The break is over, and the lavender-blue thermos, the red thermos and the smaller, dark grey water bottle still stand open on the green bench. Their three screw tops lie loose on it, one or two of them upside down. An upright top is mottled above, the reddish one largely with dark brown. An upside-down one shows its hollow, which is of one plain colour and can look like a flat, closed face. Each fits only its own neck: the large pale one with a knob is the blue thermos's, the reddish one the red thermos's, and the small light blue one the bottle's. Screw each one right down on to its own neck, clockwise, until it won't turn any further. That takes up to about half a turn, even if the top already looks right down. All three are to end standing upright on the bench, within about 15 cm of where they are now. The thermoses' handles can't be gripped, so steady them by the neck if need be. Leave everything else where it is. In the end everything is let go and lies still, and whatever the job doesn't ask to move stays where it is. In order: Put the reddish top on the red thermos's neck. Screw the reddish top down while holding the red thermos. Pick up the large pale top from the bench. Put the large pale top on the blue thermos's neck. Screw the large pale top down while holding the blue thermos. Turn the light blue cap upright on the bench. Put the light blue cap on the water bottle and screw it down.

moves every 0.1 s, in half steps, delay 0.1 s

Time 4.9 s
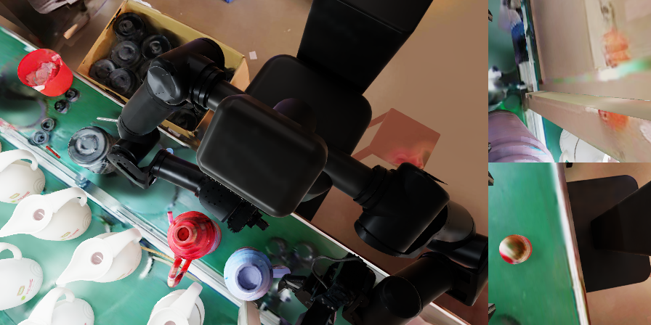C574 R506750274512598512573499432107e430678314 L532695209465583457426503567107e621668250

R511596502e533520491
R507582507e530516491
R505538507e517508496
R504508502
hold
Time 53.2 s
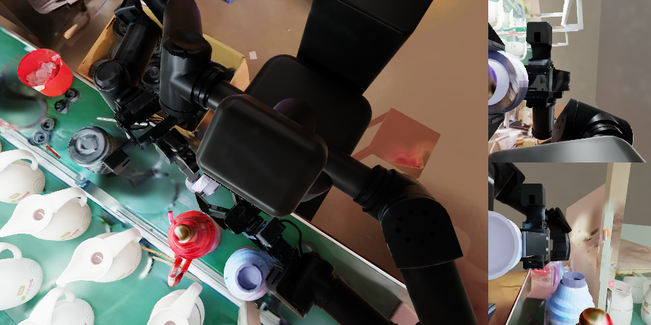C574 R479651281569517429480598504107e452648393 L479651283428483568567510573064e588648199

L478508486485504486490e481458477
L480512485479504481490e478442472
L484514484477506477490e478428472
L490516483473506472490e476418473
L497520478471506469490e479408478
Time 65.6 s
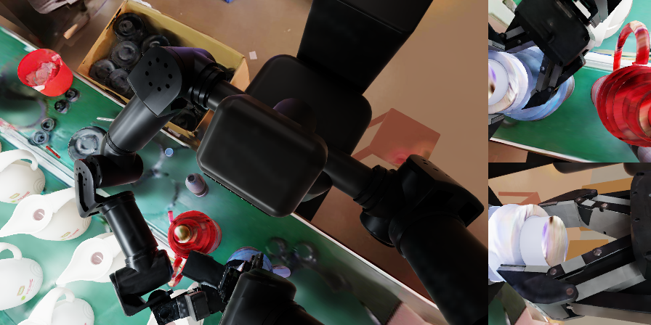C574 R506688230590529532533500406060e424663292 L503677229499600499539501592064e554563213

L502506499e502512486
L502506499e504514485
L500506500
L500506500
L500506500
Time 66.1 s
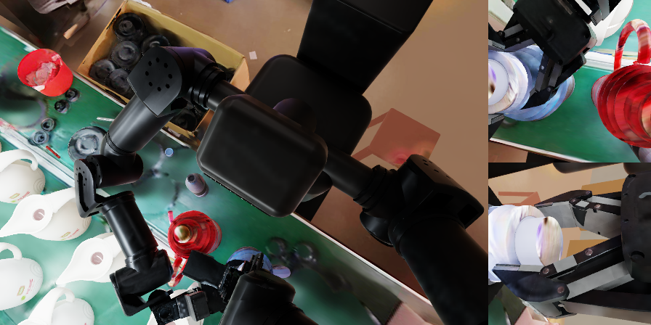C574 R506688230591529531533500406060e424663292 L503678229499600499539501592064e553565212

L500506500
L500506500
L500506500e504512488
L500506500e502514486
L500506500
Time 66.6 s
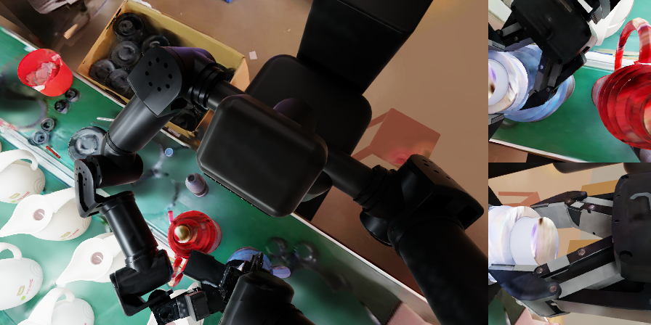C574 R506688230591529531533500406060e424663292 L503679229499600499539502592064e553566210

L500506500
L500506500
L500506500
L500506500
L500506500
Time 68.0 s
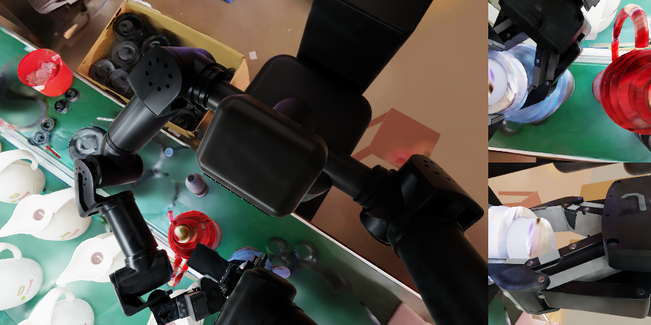C574 R506688230591529531533500405060e424663292 L503680229498600499551502586065e553568208

L503506500502534499500
L503506500500540500500
L503506500500540500500
L503506500500538500500
L503504500500538500500
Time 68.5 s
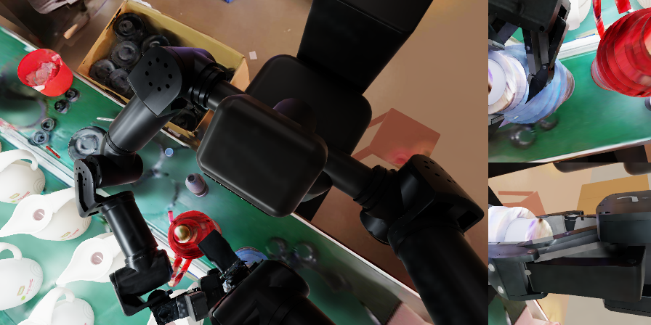C574 R506688230591529531532500405060e424663292 L503681229498600499576502565065e555571206

L503504500500538500500
L503504500500538500500
L503506500502538499500
L503504500502538499500
L503504498501538502500
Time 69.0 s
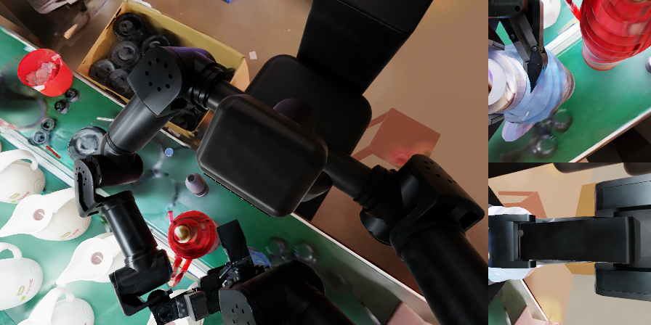C574 R505688230591529531533500405060e424663292 L503681229499600500595501533065e559572204

L503504498501538502500
L504506499502536499500
L503506498502536499500
L503504498502538499500
L503504498500538500500
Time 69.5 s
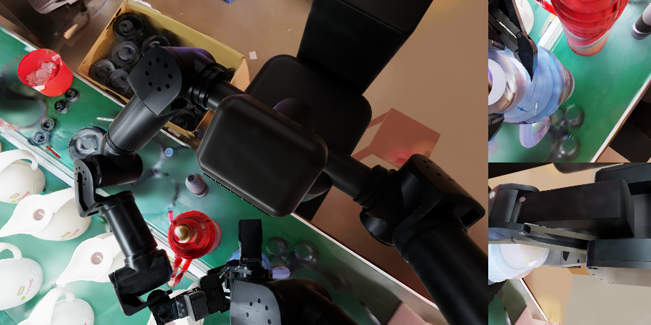C574 R505688230591529531533500405060e424663292 L503682229499600501600501496065e563572204

L503504498501536502500
L503506498503536500500
L503506498502538499500
L503506498500538500500
L502506496500536500500
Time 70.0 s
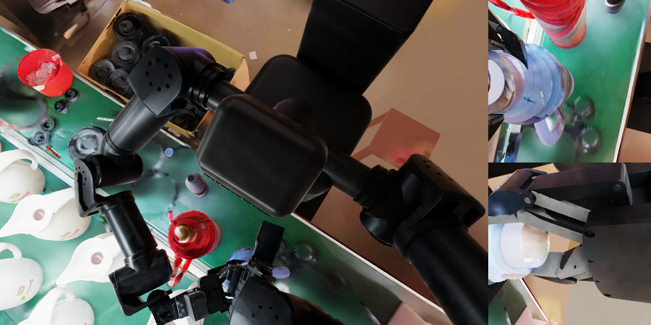C574 R505688230591529531533500405060e424663292 L503682230499600501592501460066e564571204

L502506496500536500500
L501506494500536500500
L499506496502536499500
L500506497503536500500
L500506497503538500500
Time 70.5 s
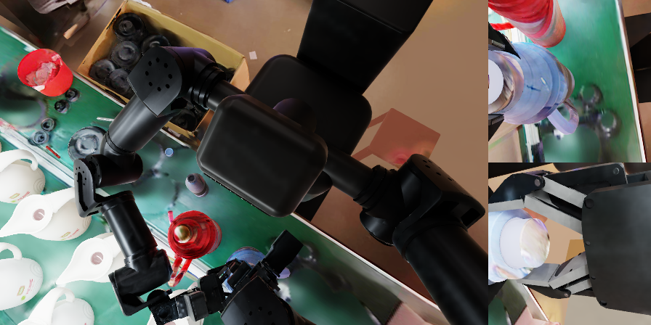C574 R505688230591529531533500405060e424663292 L503682229499600501571501430066e563571204

L502506499502520499500
L500504500
L500504500
L501504502
L501504502
L500504500
L500504500
L501504502
L503504500500500500514
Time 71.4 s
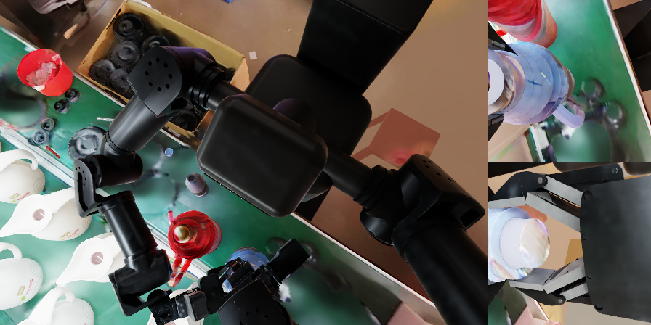C574 R505688230591529531532500405060e424663292 L503683229500600502562501421065e561572204

L504504499500500500513
L504502499500484500510
L503500500500466500500
L508502497499462498500
L511504495500462497500
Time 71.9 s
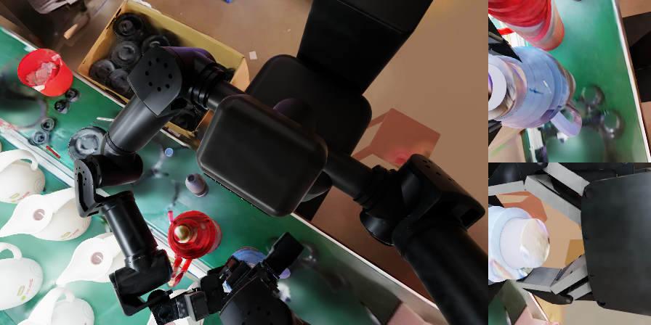C574 R506688230591529531532500405060e424663292 L502682230498600502573502431078e562571204

L511502495500460497500
L511502495499460498500
L509502496499462498500
L506502498500462497500
L504500499500462500500
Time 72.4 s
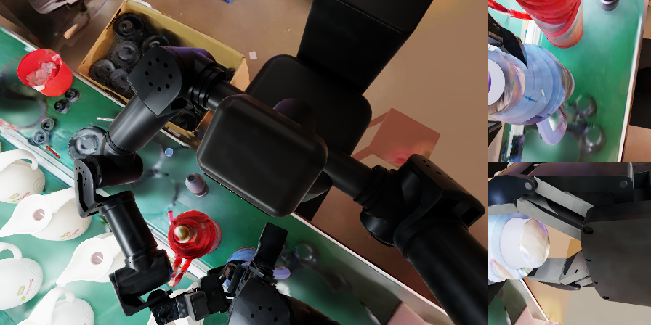C574 R506688230591529531532500405060e424663292 L503683229499600501592502462078e564570205

L501498502498464501500
L501496502500466500500
L498496501500466500500
L498498501498464501500
L500498503500464500500
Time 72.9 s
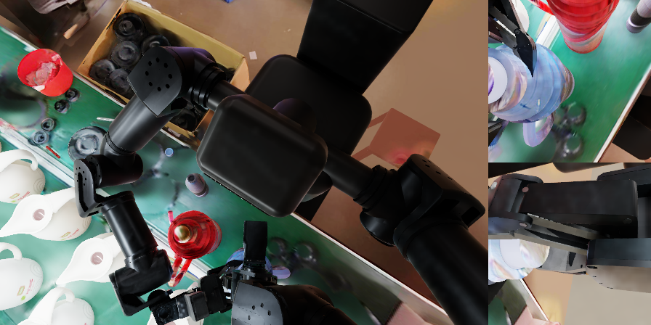C574 R506688230591529531532500405060e424663292 L503682229499600501600502496078e563569206

L500498503500464500500
L498498501500464500500
L498498501500464500500
L497498500498464501500
L497498500498466501500
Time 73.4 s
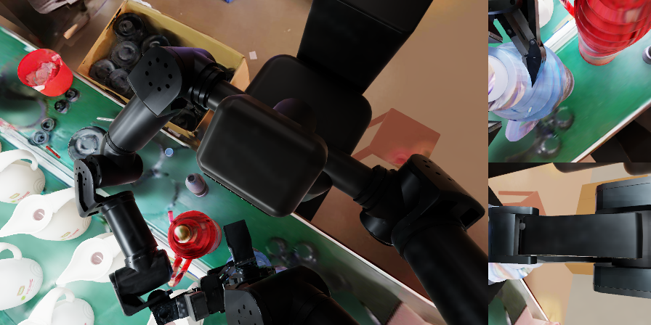C574 R506688230591529531532500405060e424663292 L504682229499600500595501532078e560570206

L497498500500464500500
L497498500500464500500
L496498501500464500500
L497498500500464500500
L498498497498464501500
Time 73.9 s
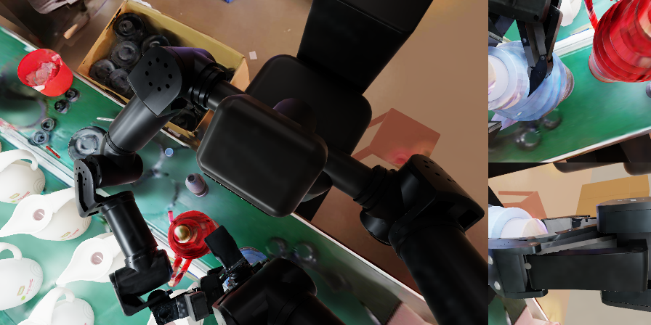C574 R506688230591529531532500405060e424663292 L504681229498600500578501562078e556570206

L498498497498480501460
L499500496500496500460
L502500499499498498460
L503502500500498497460
L503502500502500499460
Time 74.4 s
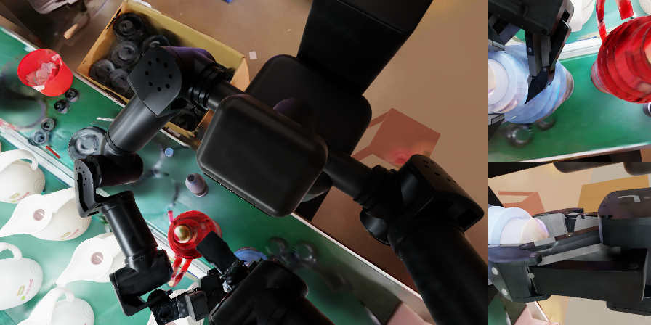C574 R506688230591529531533500405060e424663292 L503681229498600499570502571064e554569207

L503500500500500500460
L503500500
hold
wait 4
L503502500502516499490
L503504500502532499490
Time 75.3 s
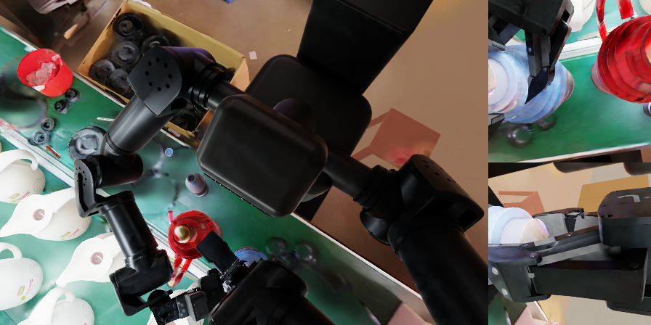C574 R506688230591529531532500405060e424663292 L503681229498600499572502569064e555570207

L503502500500538500490
L503502500500538500490
L503502500500538500490
L503502500500536500490
L500500500500500500490
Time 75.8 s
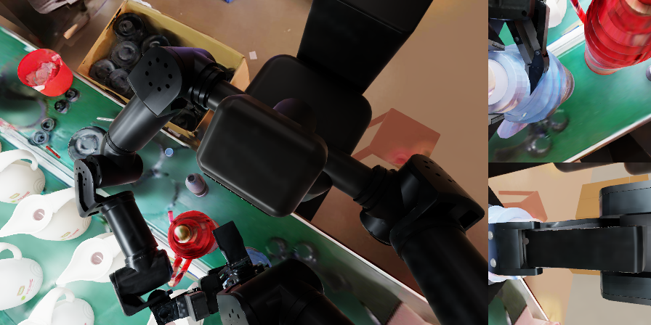C574 R506689230591529531532500405059e424663292 L503681229498600499591502540064e558571205

L500500500500500500490
L499500498499510498490
hold
hold
hold
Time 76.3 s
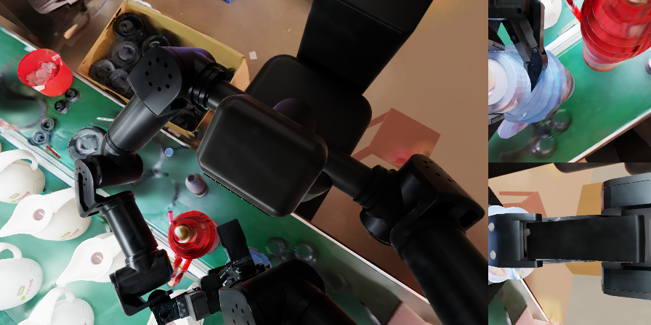C574 R506689230591529531533500406059e424663292 L503681229498600499593502537064e559571205

L499502498500514500490
L499504498500526500490
L502504499501530502490
L504504499501530502490
R501498502500498500460 L507504500502528499490
R501498502500498500460 L506502501500530497490
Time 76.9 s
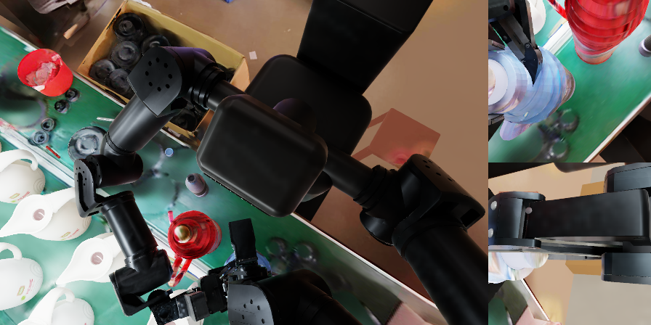C574 R505689230591529531532500405056e424663292 L502681229497600500599503514065e562571205

R501498502500498500460 L506502501500518500490
L504504502
L504504502
L504504502
L504504502
L504504502
L504504502
L504504502
R500498500500500500531 L503504500500500497535
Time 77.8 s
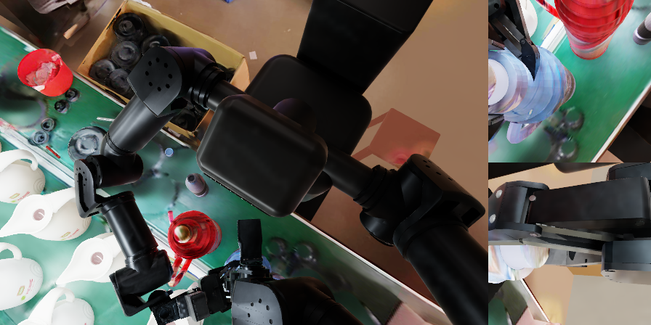C574 R506689230590529532533500406056e424663292 L502681229497600500600503503066e563570205

R500498500500500500531 L503504500500500497535
R500498497497502500527 L503502498502498499530
R499500496497502500510 L500502497500498500512
R499502496 L500502497
R498502494
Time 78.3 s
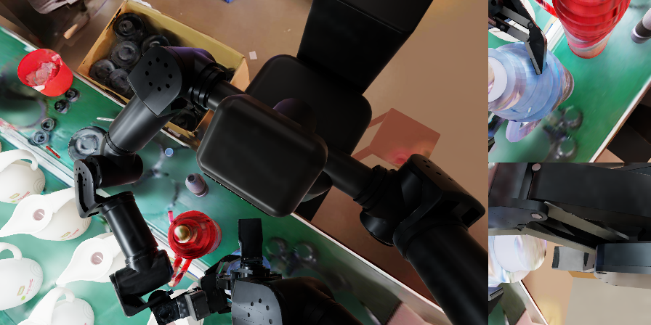C574 R506688231590529533535500406086e424663291 L503681230498600500600502502100e563570205

R501502494
R501502494
R501502494
R501502494
R501502494
hold
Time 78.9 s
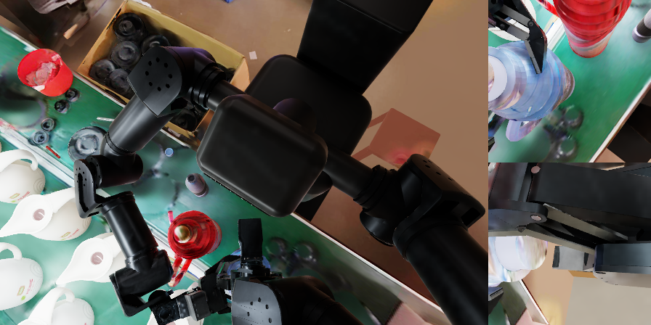C574 R506688230590529532534500406086e424663292 L503681229498600500600502503100e563570205

hold
hold
hold
R470494492498506501500e488496514
R399480479489518508500e458486545
R317462473479532515500e429470580
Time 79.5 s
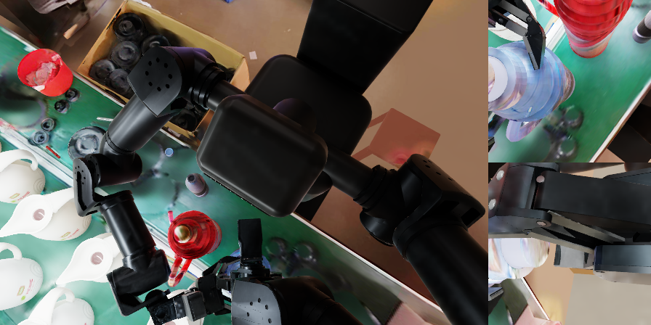C574 R501688229591531529531498405086e422662294 L503681229498600500600502503100e563570205

R272444483475540523500e419456604
R286442502475536527500e430452601
R356454511482522520500e458464572
R440480508494508509500e483484532
R489498505
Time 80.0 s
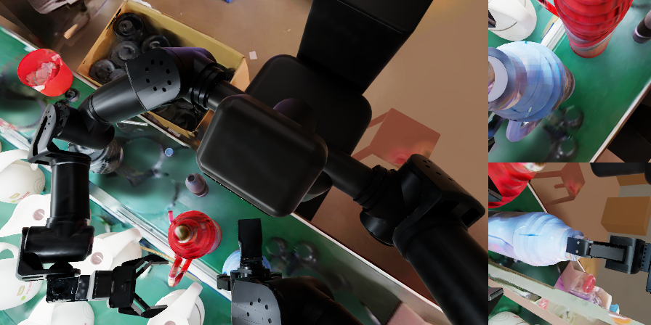C574 R457676227587549498508483402086e408653313 L503681229498600500600502503100e563570205

hold
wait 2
R487518519e497502520
R456558566506502501500e494506561
R423604626512504504500e493504611
R406628679517502507500e494490639
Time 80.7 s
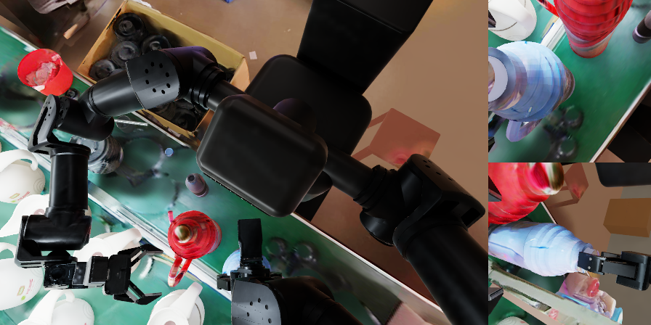C574 R451683236587550499508484402086e407653321 L503681229498600500600502503100e563570205

R412620705521500509500e498472639
R432590691523496508500e501462615
R461552631516496506500e501468570
R485522555507500503500e501484529
R496504512
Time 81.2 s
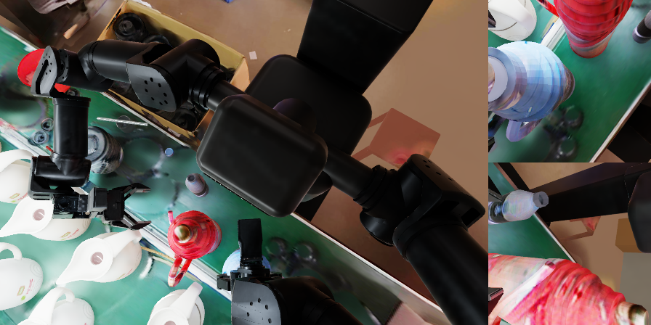C574 R435705275583555508511498401086e406648347 L503681229498600500600502503100e563570205

hold
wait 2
R500504500499502498500e501504502
R501518502498510494500e506508505
R503538505499520491500e511516512
R504558512499528488500e518522519
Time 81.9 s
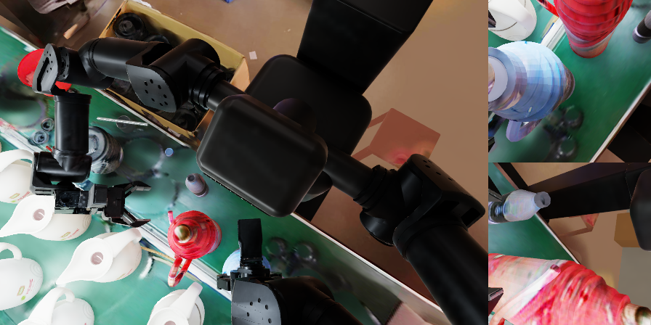C574 R434707276585553503506497400086e407648349 L503681229498600500600502503100e563570205

R503574522500534486500e524528527
R501586536501542484500e532530534
R498594553503548483500e536528543
R493598573505554487500e540524550
R488600594509556491500e545520556
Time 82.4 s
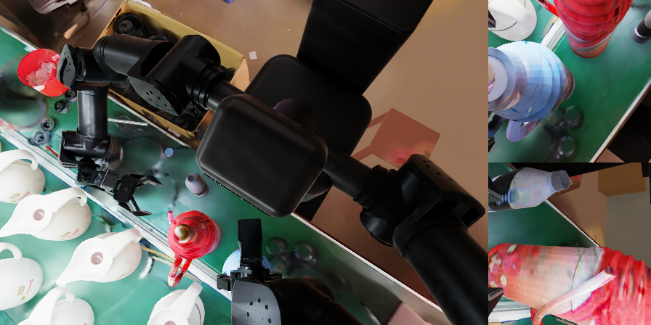C574 R433726282585543469468495405086e414654357 L503681229498600500600502503100e563570205

R486596615511556495500e546514558
R483588632513554498500e547508560
R484574646516552501500e546500558
R483558649516548506500e545492556
R486542650517540507500e541488552
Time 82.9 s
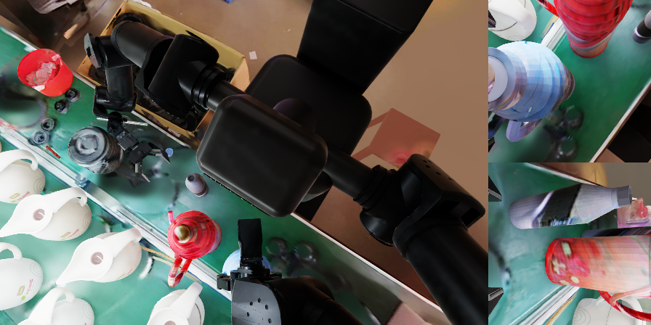C574 R426746311560546435427500432086e424656371 L503681229498600500600502503100e563570205

R488526639516536508500e536486543
R490514620513528508500e530486535
R496508594511520505500e523492525
R498504556507512503500e515496514
R502502523e507498507
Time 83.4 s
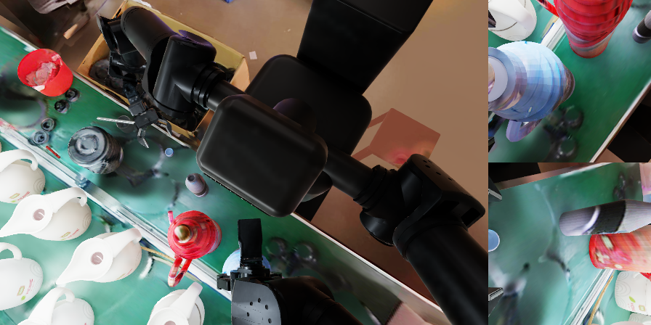C574 R423750339539557427412500453086e431653380 L503681229498600500600502503100e563570205

R501502504
hold
hold
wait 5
R499508498e505510497
R498530494500502503500e520538486
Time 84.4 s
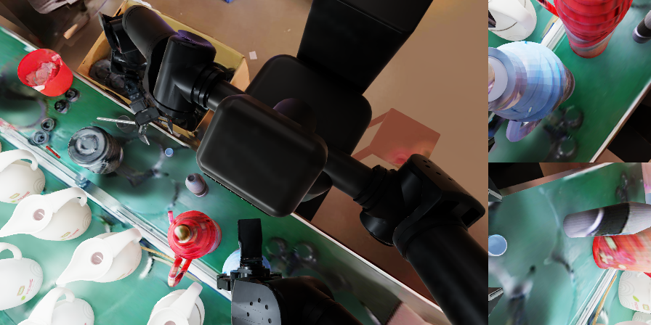C574 R423751341538557427411500454086e433654380 L503681229498600500600502503100e563570205

R502556479e532568470
R514568461e539586451
R519564447e533578442
R512540455497502500500e521554453
R501516474e507526475
